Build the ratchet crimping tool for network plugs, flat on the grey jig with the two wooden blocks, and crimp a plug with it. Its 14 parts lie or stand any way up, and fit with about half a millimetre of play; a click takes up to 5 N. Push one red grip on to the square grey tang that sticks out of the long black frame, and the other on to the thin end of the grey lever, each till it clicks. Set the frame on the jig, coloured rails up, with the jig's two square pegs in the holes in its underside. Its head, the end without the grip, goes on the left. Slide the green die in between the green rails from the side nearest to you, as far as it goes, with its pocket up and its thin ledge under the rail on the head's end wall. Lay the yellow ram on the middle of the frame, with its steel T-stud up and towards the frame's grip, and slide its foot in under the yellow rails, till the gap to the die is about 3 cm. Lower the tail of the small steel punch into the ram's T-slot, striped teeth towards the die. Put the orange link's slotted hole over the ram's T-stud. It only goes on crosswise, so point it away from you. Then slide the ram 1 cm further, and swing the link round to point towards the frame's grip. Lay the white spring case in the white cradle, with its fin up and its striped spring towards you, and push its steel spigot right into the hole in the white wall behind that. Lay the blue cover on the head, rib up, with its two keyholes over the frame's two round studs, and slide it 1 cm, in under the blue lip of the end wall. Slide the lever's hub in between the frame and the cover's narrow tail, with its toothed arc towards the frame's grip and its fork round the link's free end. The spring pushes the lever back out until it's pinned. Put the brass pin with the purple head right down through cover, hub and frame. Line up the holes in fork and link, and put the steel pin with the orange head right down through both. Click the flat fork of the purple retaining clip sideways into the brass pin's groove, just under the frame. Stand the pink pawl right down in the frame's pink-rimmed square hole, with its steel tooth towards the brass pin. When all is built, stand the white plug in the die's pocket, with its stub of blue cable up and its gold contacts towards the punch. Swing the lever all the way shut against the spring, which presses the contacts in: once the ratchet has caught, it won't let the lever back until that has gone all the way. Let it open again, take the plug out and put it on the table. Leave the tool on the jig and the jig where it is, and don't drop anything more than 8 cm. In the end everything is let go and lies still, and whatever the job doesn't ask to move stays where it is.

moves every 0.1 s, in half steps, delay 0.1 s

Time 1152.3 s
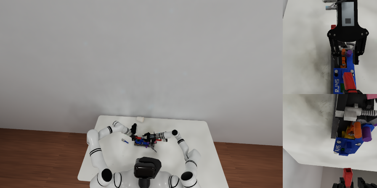C549 R502790356414550508496510401029e591737300 L486793357536593510492513401019e414699320

R510496498
R506500499
hold
hold
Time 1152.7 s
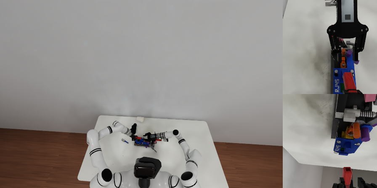C549 R504790356414550508496510401029e593737298 L486793357536593510492513401019e413699320

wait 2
R505500491514498498500 L508500497499488492490
R507498483527496494500 L515502494498476486490
R511498478533494493500 L517502491497470482490
R513498480535492492500 L517500493497468480490
R513498480535492490500 L517500493495468481490
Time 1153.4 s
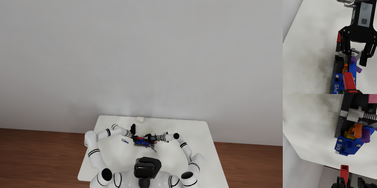C549 R505789352415551515502532405029e598739292 L490793355544588516514510402019e409700317

R513496480535494490500 L517502491495470481490
R513496480537494490505 L519500491495470479490
R513498480535492488505 L519500491493470479490
R513498480534492486500 L519500493492472477490
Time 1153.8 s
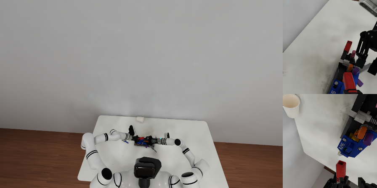C549 R507788348418552524510554417033e602741282 L493793353552582522537501407019e405702314

R513496480534492486500 L521500491492474477490
R513496480534492486500 L520502489490472477490
R513496480534494486500 L525498490492474477490
R511496480534492486500 L525496490492476477490e469584446
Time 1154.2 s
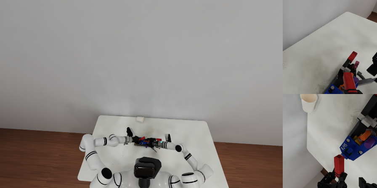C549 R509787344421553532521572433034e606741274 L498792353561574529555488417019e402708310

R511494478532492485500 L517510481488476476490
R511494480532492485500 L517512481486476474490
R511494480532492483500 L522504484486476474490
R512496484526494486500 L522502486486476474490
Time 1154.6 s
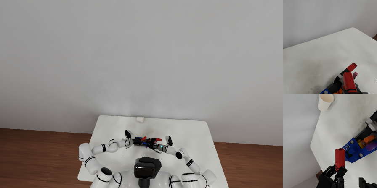C549 R511786340425554539534582453034e608741266 L502793351567565535565471429019e399723299

R506496487520496489500 L520504485486480476490
R505498491515498492500 L516502487489486482490
R502496489511496494500 L513500494491486483490
R503496491513496494500 L514498496491486483490
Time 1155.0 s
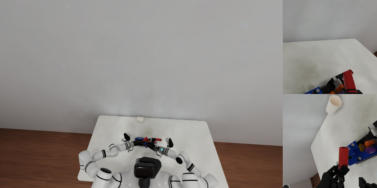C549 R512786338428554544541584464034e608742261 L505793349572558538567457440019e399732291

R503498493509498494500e495506481 L510502496492490487490
L510498498494492489490
L510500496494490487490
L508498497494494491490
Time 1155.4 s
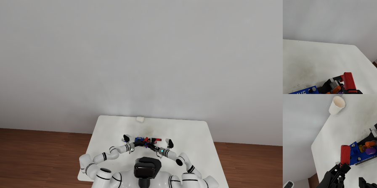C549 R513786337429554545543584468034e607742259 L507793348574554540567448447019e400736287

hold
hold
hold
hold
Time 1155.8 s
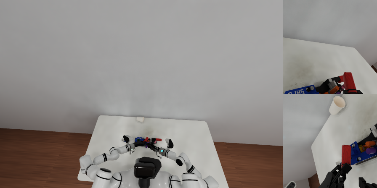C549 R513786337428553545543584468034e607742261 L507794348575553540566446448019e401736286

hold
R498510529500500502500
R498520551499502504500
R499516543
R493512533
R491514534
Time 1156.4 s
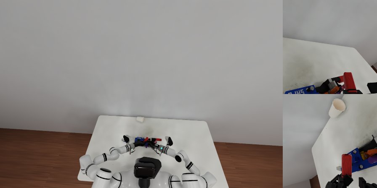C549 R512789345428553545541585467034e607742265 L507793348575553540566446448019e401736286

R491512534
R493506521
R490506514e485510508
R487508510e483514505
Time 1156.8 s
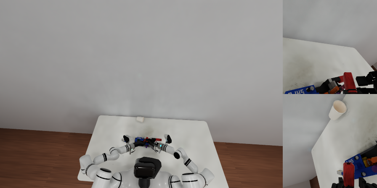C549 R511791349428553546541585467034e605743270 L507793348575553540566446448019e401736286

R485510508
R491506506
R491504506
R489506508
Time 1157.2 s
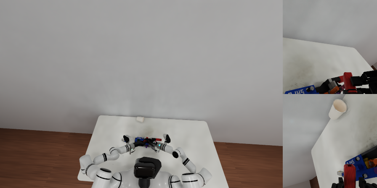C549 R509793350428553545541585467034e602745271 L507793348575553540566446448019e401736286

R487508508
R491504506
R494500503
hold
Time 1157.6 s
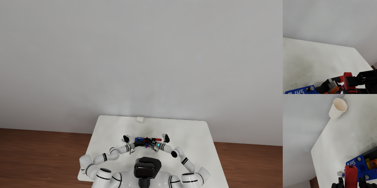C549 R508794351428553545541585467034e601746272 L507793348575553540566446448019e401736286

R498500502498500502493
R500500502498500502493
R500502502500500500495
hold
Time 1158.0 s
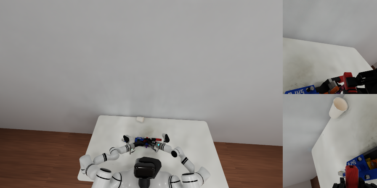C549 R508794352428552545541585467028e601746272 L507793348575553540566446448019e401736286

hold
hold
hold
hold
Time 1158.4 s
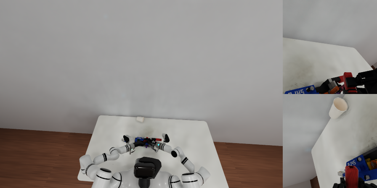C549 R507794352428552545541585467028e601746272 L507793348575553540566446448020e401736286

R500500500500500500472
R500500500500500500472
R500500500500500500479
R500500500500500500479
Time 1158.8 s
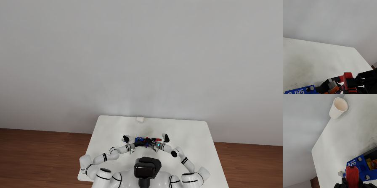C549 R507794352428552545541585467022e601746272 L507793348575553540566446448020e401736286

R500500500500500500479
hold
R500500500 L500500500500500500514
L500500500500500500511
L500500500500500500509
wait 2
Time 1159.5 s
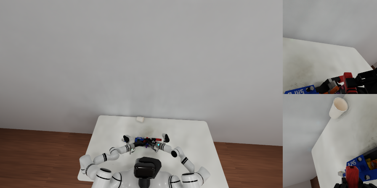C549 R507794352428552545541585467022e601746272 L507793348575553540566446448030e400736286

hold
L491496497
L485490492
L473484486e477482483
L467480483
L461480482
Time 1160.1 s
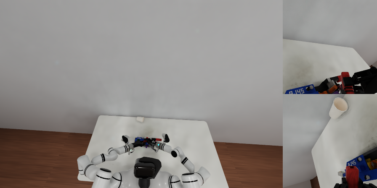C549 R507794352428552545541585467022e601746272 L503790345575553540566446448030e397732284

L458480480
L472490488
L486498500
hold
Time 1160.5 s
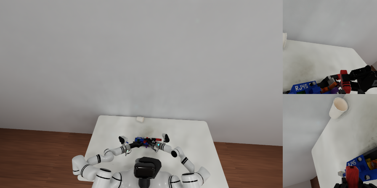C549 R507794352428552545541585467022e601746272 L498787343575553540566446448030e393727283

hold
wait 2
R511502492502494488490 L519514477494498491500e506512499
R522502484506488477490 L536526456489498482500e514516512
R517498489507490483490 L527520467490498485500
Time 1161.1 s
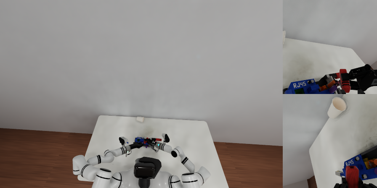C549 R509794350430557543548582470021e602745273 L501791338577551538563439452030e394728284

R517502489505490483490 L529510477496500486500
R520506487505488479490 L538520461489500482500
R520502487505488479490 L541526453487500482500
R520504487505488479490 L544520459489500480500
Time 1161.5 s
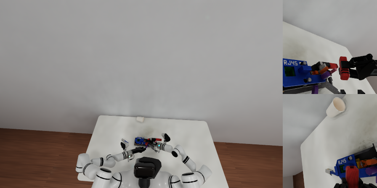C549 R513795347435564540560576476022e604742275 L507795331582545535557430457030e398732287

R522504484504486477490 L547526452486500478500
R520504487505486479490 L544522457489502480500e535544490
R520506487505484479490e505490517 L545518454489502480500e536546482
R522508484504484477490e503490520 L544526448487502480500
